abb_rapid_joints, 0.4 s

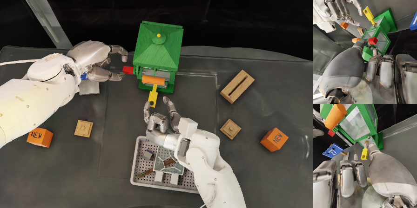R joints 16 -9 65 90 61 -46 -1, 513 15 103, 97 25 3, 24 -94 23, 43, tips -52 -68 200, -49 -121 200, -25 -77 96, -5 -80 91, 13 -87 82. L joints 112 -32 -53 72 -38 -13 18, 585 115 200, 3 -59 -81, 100 -5 7, 33, tips -47 74 196, -45 116 196, -25 77 98, -4 79 93, 14 85 83. Camera 237 13 950, 30 0 -95, 1 -100 0
T_ROB_R: MoveAbsJ [15.8,-8.6,65.1,89.8,61.5,-45.9,-1.0], vmax, fine, tool0;
T_ROB_R: g_MoveTo 42.6;
T_ROB_R: Set_thumb [-51.8,-67.6,199.9];
T_ROB_R: Set_index [-48.7,-120.7,200.2];
T_ROB_R: Set_middle [-25.5,-77.4,96.4];
T_ROB_R: Set_ring [-5.2,-80.4,90.7];
T_ROB_R: Set_little [12.8,-86.6,81.5];
T_ROB_L: MoveAbsJ [112.1,-31.6,-53.1,72.1,-37.7,-13.0,18.5], vmax, fine, tool0;
T_ROB_L: g_MoveTo 32.9;
T_ROB_L: Set_thumb [-46.6,74.0,196.2];
T_ROB_L: Set_index [-45.0,115.6,196.2];
T_ROB_L: Set_middle [-25.3,77.1,97.9];
T_ROB_L: Set_ring [-4.0,78.9,93.2];
T_ROB_L: Set_little [14.3,84.8,82.5];

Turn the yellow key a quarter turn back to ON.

T_ROB_R: MoveAbsJ [18.1,-4.5,68.1,83.2,68.4,-48.2,-3.9], vmax, fine, tool0;
T_ROB_R: g_MoveTo 44.7;
T_ROB_R: Set_thumb [-51.4,-68.5,199.8];
T_ROB_R: Set_index [-48.6,-120.2,200.1];
T_ROB_R: Set_ring [-5.2,-80.3,90.8];
T_ROB_L: g_MoveTo 35.9;
T_ROB_L: Set_index [-45.0,115.5,196.2];
T_ROB_L: Set_middle [-25.3,77.0,98.0];
T_ROB_L: Set_ring [-4.1,79.0,93.1];
